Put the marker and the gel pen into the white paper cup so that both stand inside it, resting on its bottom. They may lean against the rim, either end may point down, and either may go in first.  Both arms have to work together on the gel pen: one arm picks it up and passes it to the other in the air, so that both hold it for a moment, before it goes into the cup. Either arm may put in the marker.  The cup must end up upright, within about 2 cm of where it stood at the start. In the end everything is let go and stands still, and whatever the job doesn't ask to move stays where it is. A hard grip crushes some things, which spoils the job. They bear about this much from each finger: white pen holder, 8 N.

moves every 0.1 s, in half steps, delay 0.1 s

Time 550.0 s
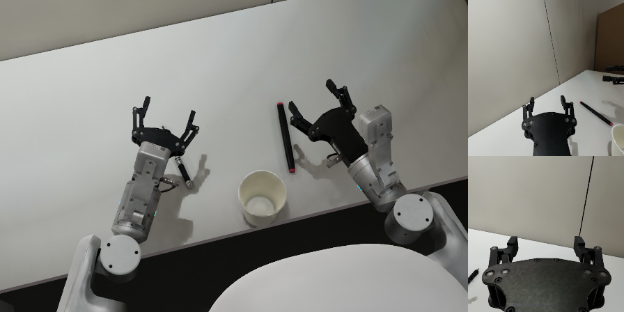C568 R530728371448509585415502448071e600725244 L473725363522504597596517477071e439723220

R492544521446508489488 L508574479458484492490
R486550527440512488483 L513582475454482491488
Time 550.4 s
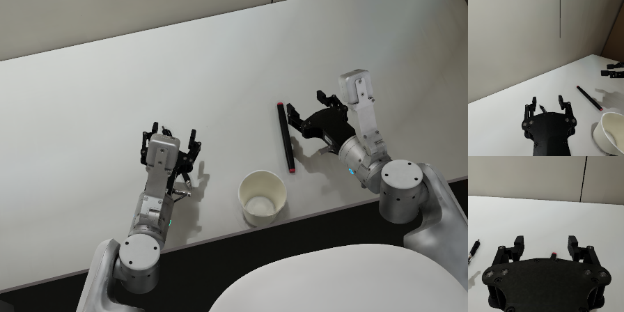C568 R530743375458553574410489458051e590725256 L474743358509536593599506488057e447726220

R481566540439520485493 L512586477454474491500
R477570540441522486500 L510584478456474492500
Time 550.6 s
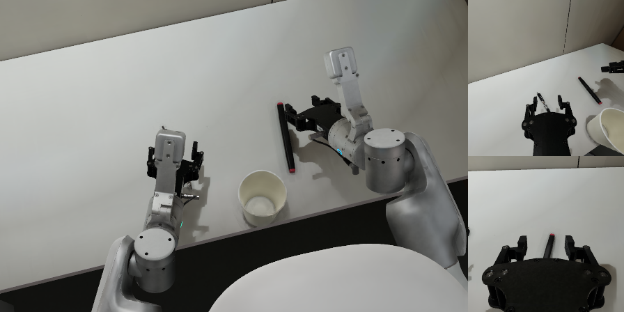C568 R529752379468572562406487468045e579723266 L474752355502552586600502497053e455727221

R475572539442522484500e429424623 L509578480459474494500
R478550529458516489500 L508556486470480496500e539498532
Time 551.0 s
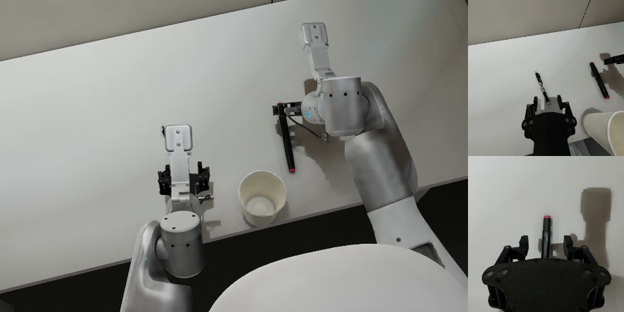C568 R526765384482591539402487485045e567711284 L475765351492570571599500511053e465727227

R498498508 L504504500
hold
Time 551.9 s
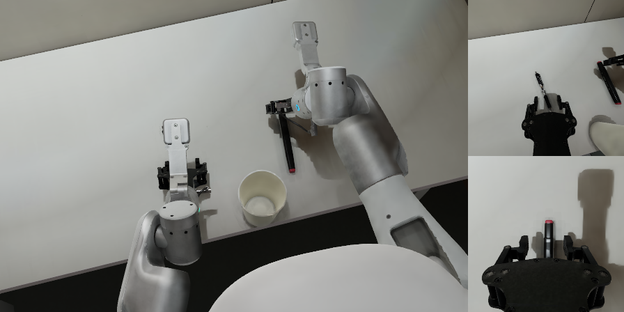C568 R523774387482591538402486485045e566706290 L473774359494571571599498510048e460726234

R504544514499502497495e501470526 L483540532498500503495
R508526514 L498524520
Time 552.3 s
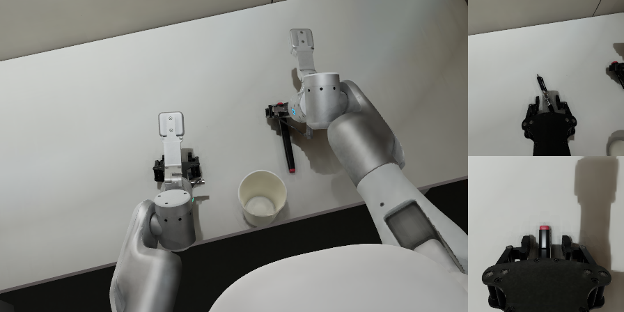C568 R523780389483591538402487486040e566701294 L471780364493571570599500510044e457724240

R500506500501500498460 L500508500499502502460e480496507
R499504497500500500473 L497506498499500502469
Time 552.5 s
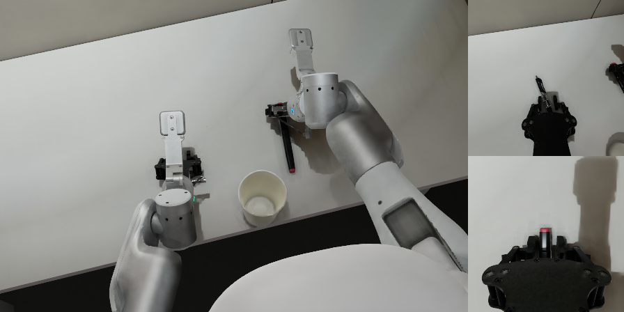C568 R523781389484591538402488487015e565701294 L471780364493571571600500510013e456723241

R500502500500500500486 L498504499500500500488
R502502501500500500486 L498504499500500500490
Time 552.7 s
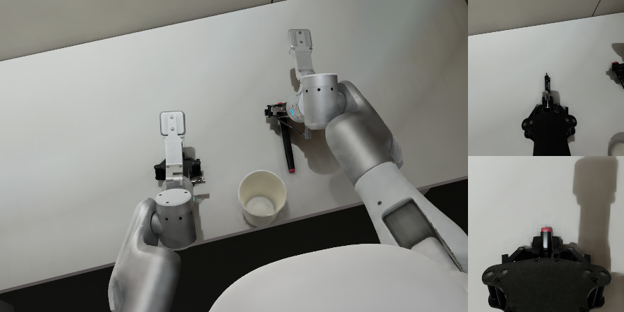C568 R523781389483591538402488487015e565701294 L471780364493571570599500510011e456723241

R503502499500500500486 L499504497499500502490
R501502498e511498504 L499502497500500500490e486496504
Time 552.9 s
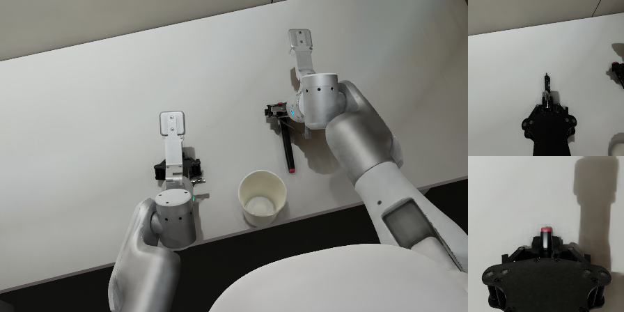C568 R523781389483591538402487487015e566701294 L471780364493571570599500510011e455723241

Re510496506 Le485496502
R508492502504498498490 L497494498
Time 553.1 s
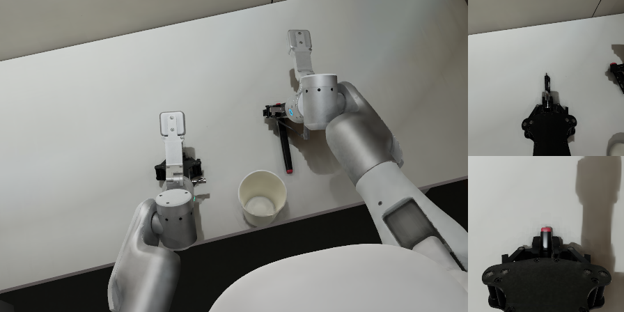C568 R522781389483591538402487487015e566701294 L471780364493571571599499510011e454723241

R508482502504498500490 L498486496500502500490
R503452495513492513490 L500464488505510499490
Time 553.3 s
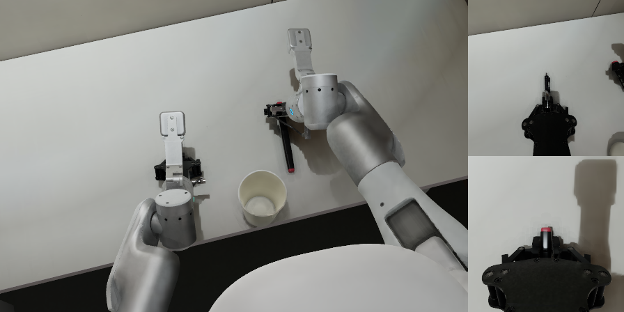C568 R523778389482590539402487486015e569703293 L472779364494571571600500509011e453723240

R502426489523490523490 L501448479509514496490
R508406479533486531490 L501438466515520495490
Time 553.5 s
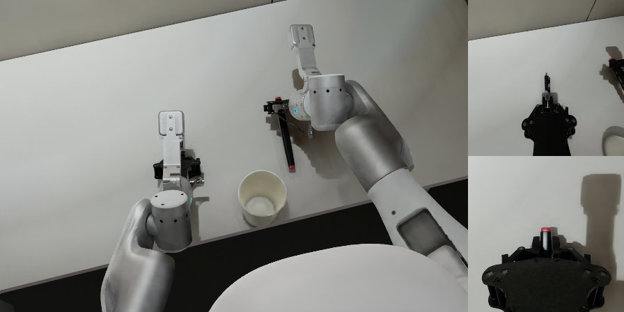C568 R522770389473585546404480480015e577708289 L472774362498568573600498504011e449723237

R502396469539482537490 L506432459518526492490
R505392461543482537490 L504432454520528493490
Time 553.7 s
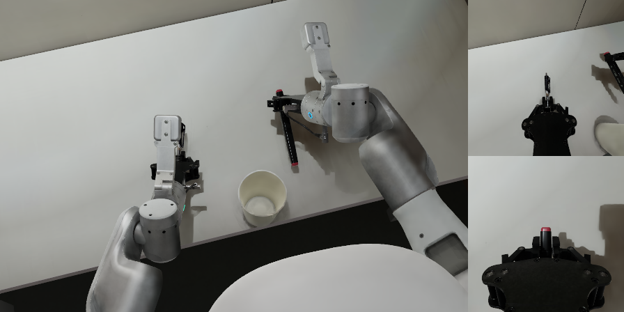C568 R521758387459572555409470471015e588713282 L472766358508563577600495494011e443723231

R504396454543482537490 L505432452520528493491
R505400445544482535490 L507436449523530493491
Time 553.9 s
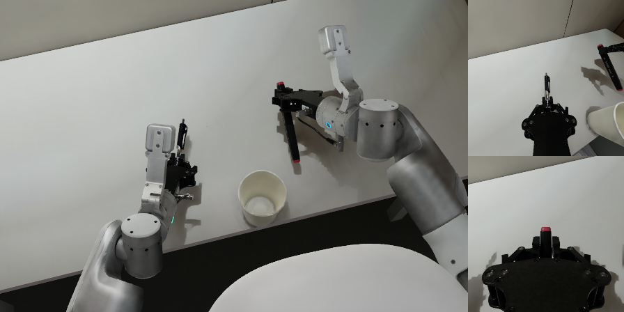C568 R520745383445555563416463459015e598715274 L474759354518557580598493483011e435721225

R506404439544484535490 L504436449525530494491
R502412427545484538490 L502438445526530495491
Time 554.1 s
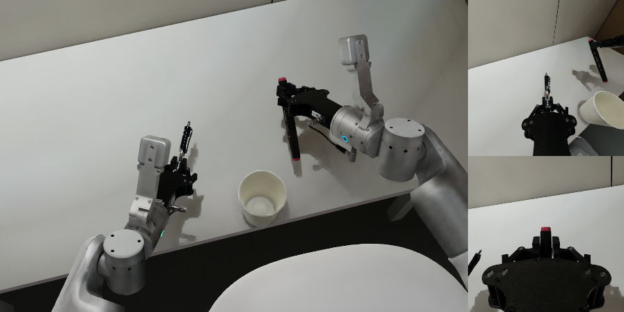C568 R520733378435535567425460448015e606716266 L475752349529548583596492472011e428718219

R501420419545486538490 L502438445527530493490
R501438408548486537490 L501442443527528493491
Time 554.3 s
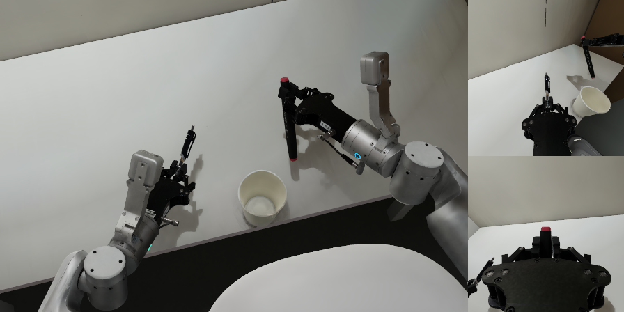C568 R520723370427512568434460437015e611717258 L476745343540538584591492460011e422714213

R500450402549486538490 L502440445530528492491
R499476400543490537490 L505444447527526493491
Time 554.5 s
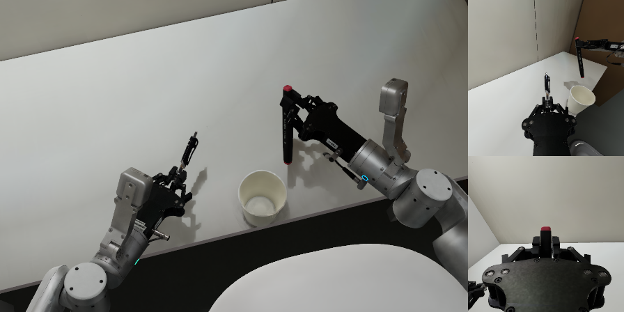C568 R520715360424488563444465425015e612718251 L477737338550526582586494450011e418710208

R498490401539492537490 L501448452526524495491
R495506425527494525490 L501460463519518495491
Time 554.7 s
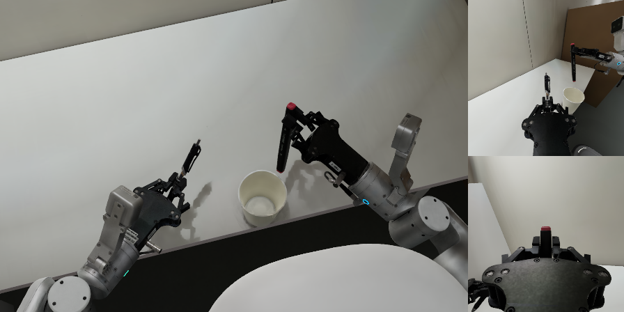C568 R520712350425467557451470418015e610720245 L478731333558517580581498441011e415707205

R496514451517496515490 L497478477511510497491
R498506476509498508490 L499492490
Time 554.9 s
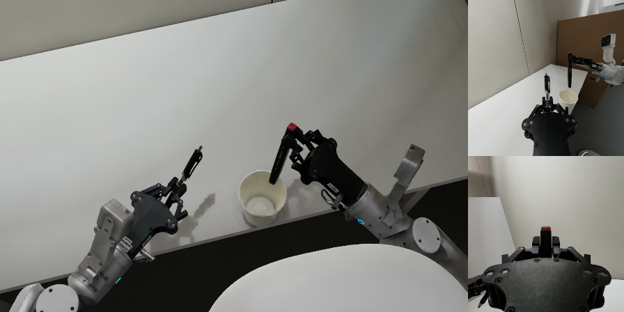C568 R520713345426458553454473415015e608722243 L478728330561512578579500438011e414706204

R498506492 L498500496
R499502497
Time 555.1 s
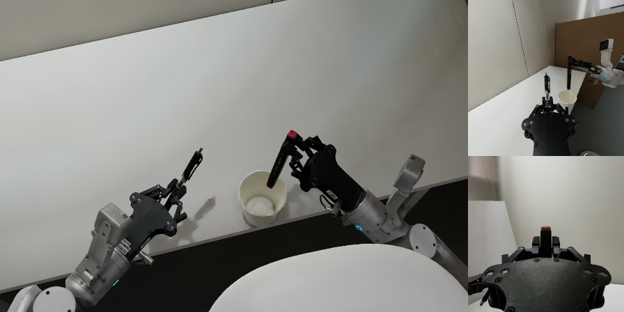C568 R520714344427457553454473415015e607722242 L478728330562512578578500438011e413705203

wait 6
R497516501
R497530501
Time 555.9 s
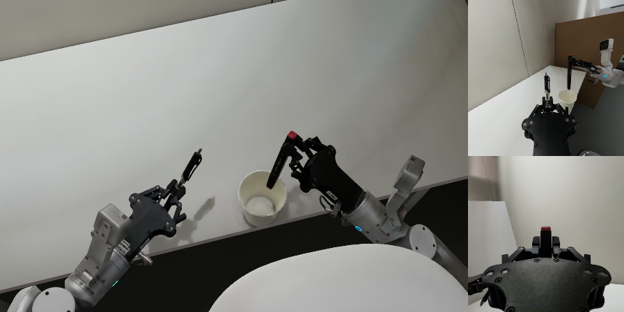C568 R520715343427457553454473415015e606723242 L477728330562512578578500438011e413705203

R494554499498500499490
R492572498
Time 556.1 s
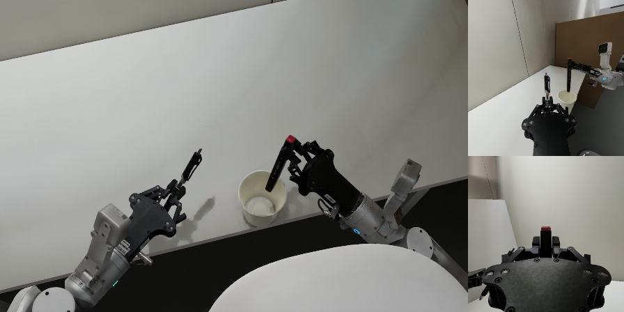C568 R519720343427457553454473415015e604723242 L477728330562512578578500438011e413705203

R489590496
R490594494
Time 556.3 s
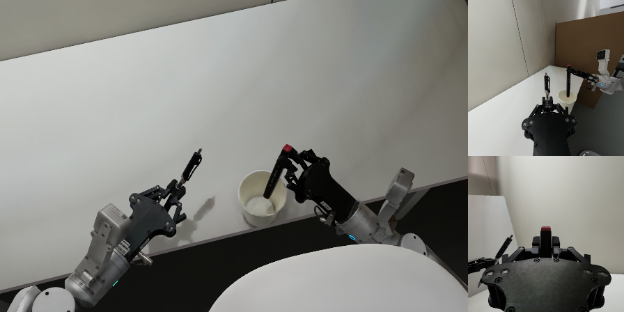C568 R518729342427458553454473415015e601725243 L477728330562512578578500438011e413705203

R490586494
R490578497
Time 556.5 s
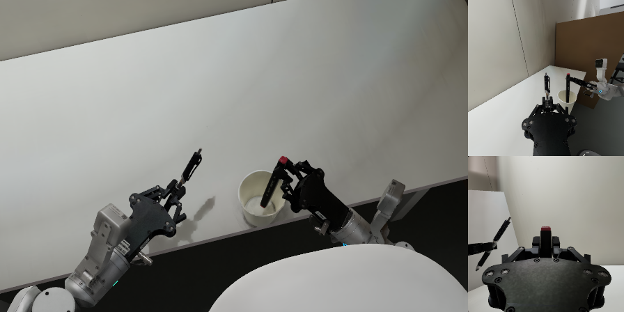C568 R517739341427458553454473415015e596726245 L477728330562512578578500438011e413705203

R494550499
R496528502
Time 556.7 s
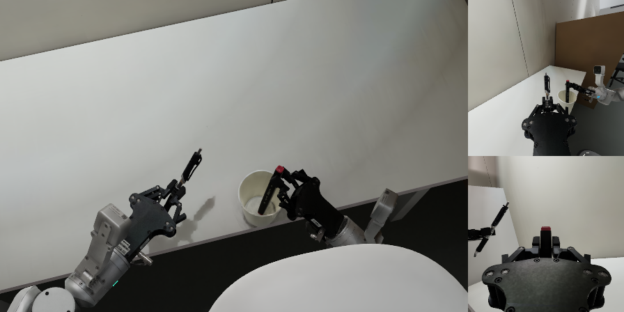C568 R516745340426458553454473415015e593727247 L477728330562512578578500438011e413705203

R498510503500500500540
R498502503500500500540
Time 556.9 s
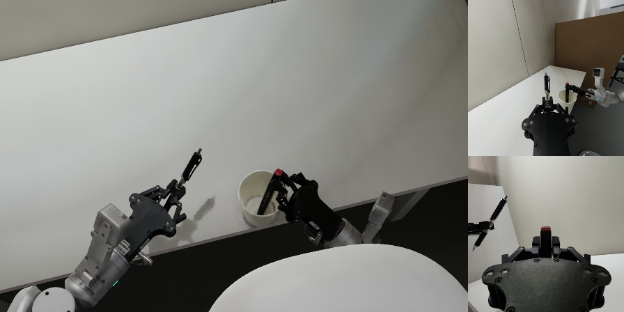C568 R516746340427458553454473416021e592727247 L477728330562512578578500438011e413705203

R499498502500500500534
R499500502500500500514
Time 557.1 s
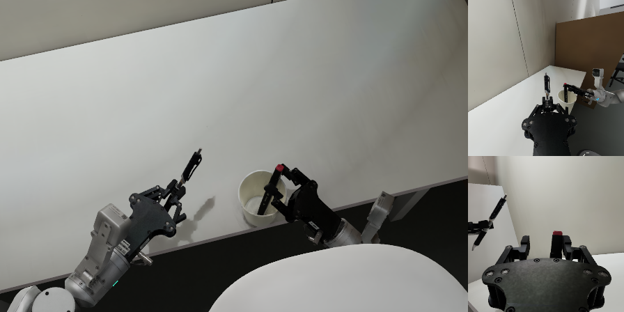C568 R516746341427458553454473416053e591727247 L477728330562512578578500438011e413705203

R510498494
R519496488
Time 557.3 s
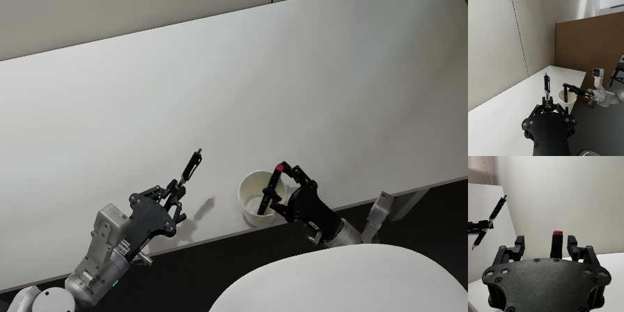C568 R517746340427458553454472415055e592727247 L477728330562512578578500438011e413705203

R537486477499498497500
R547478467497496498500
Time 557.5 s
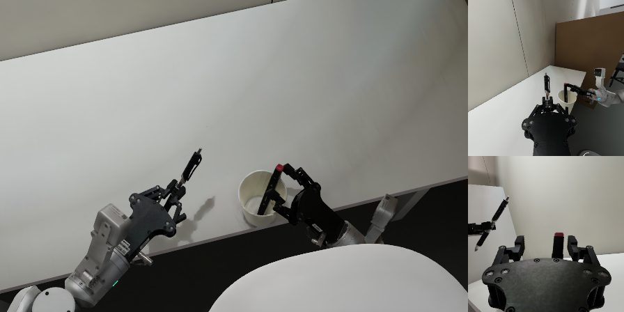C568 R519745338426458553455472415055e596726244 L477728330562512578578500438011e413705203

R533456471484490495496
R510438478473484491500
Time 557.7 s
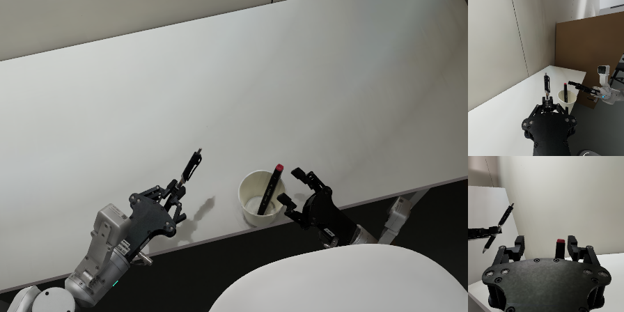C568 R523742336424463554457467416054e603724240 L477728330562512578578500438011e413705203

R470420487461478487492
R439420494452474483494
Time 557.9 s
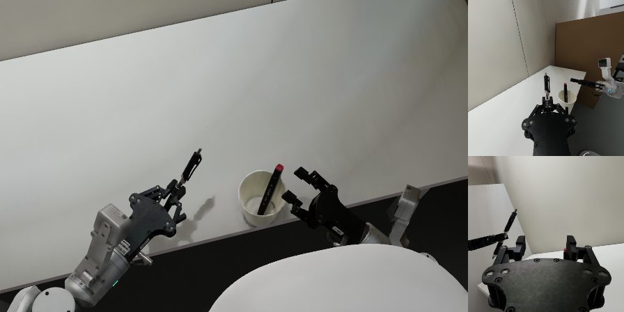C568 R521735335419475553461457419050e612720238 L477728330562512578578500438011e413705203

R411428494449474484494
R396442499447476483500
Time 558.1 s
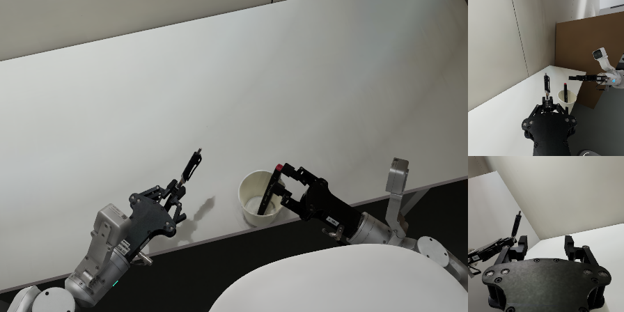C568 R513729335413491549464442427046e616717241 L477728330562512578578500438011e413705203

R392448501449480484500
R397446504454486484500e431530561
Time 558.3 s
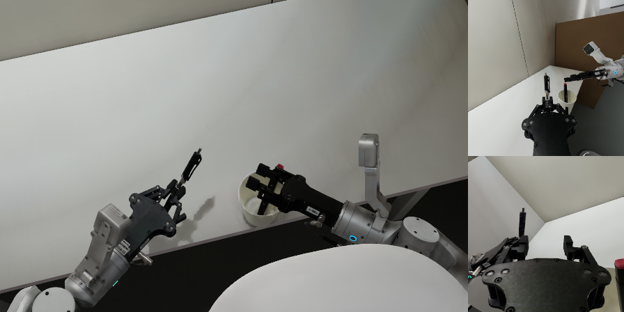C568 R502726335410507543465430438045e613719246 L477728330562512578578500438011e413705203

R424454504469490489500e433526546
R452456506482494494500
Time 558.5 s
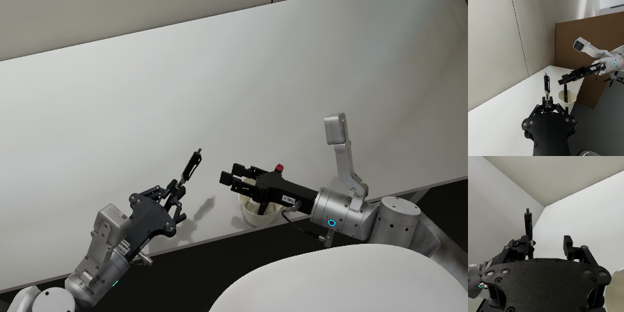C568 R493722334409517537464424447045e607721251 L477728330562512578578500438011e413705203

R482478508492498498500
R492484505
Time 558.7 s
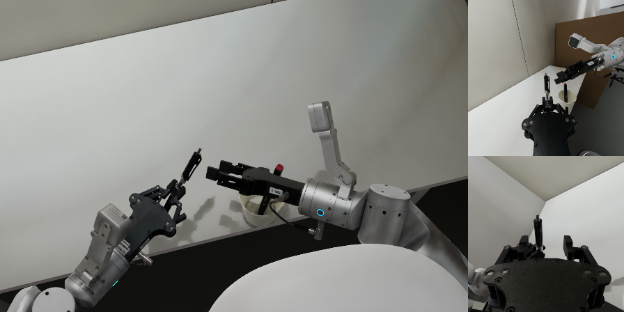C568 R490720335409520536463422450045e604722253 L477728330562512578578500438011e413705203

R501496503
R501498503
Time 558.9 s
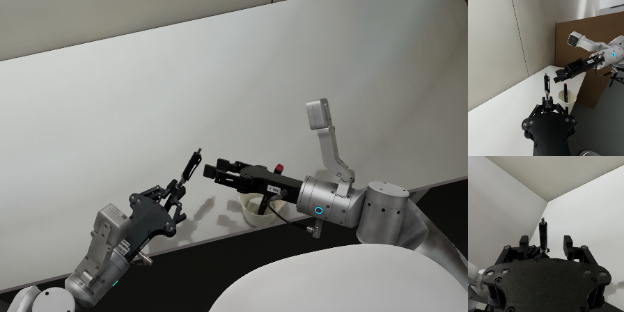C568 R490720335409520536464422449045e604722254 L477728330562512578578500438011e413705203

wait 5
R490500506
R477500507
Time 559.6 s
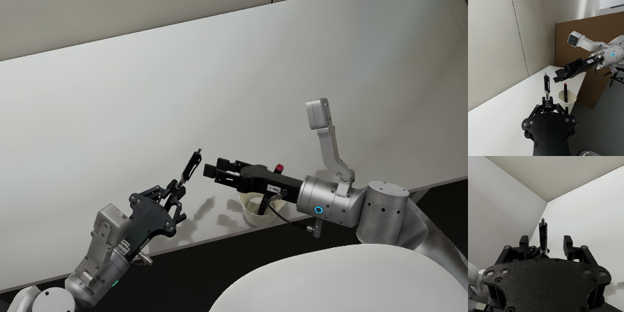C568 R490719336409519536463422449045e603722254 L477728330562512578578500438011e413705203

R463504511500500500490
R455504513500500500490
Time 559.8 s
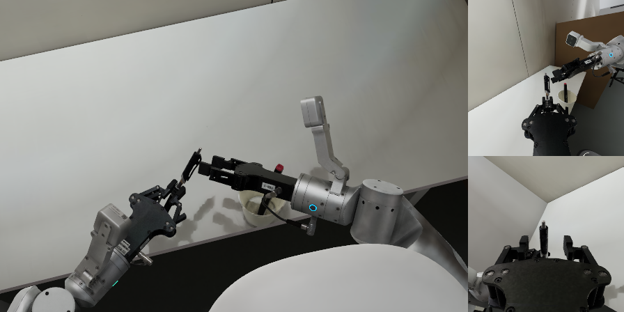C568 R486720337409519536463422449041e600723256 L477728330562512578578500438011e413705203

R465504512500500500492
R477502507
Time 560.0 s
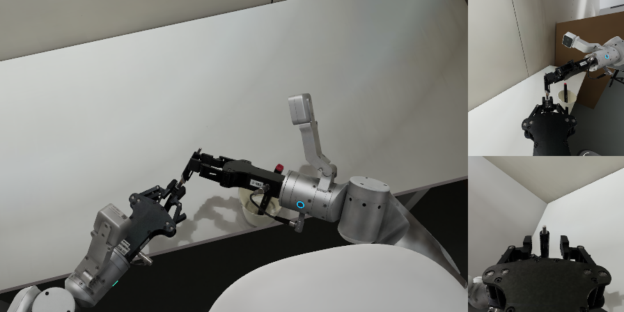C568 R482720338409519536463422449035e597723257 L477728330562512578578500438011e413705203

R491504504498500499465
R496502500498500499466
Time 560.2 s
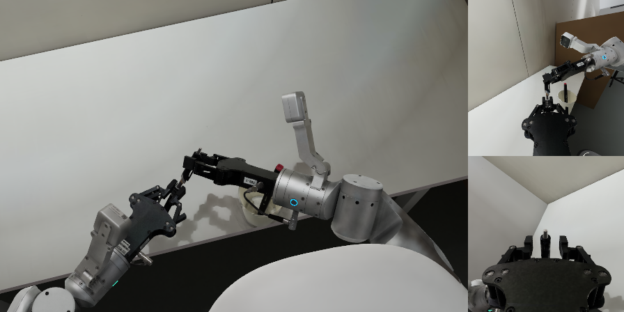C568 R481720339409520536463422449020e596723258 L477728330562512578578500438011e413705203

R498502499500500500480
R498502499500500500490
